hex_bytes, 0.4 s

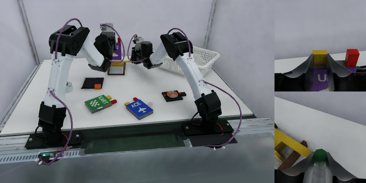R -26 553 1202, -48 13 87, 87 0 48, 22. L -151 388 1092, -2 -30 95, 100 1 2, 24. Camera 607, 0 56 83, 100 0 0

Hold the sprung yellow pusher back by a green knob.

7F27F980381180080BFFF6747F28E38178427F7FFD
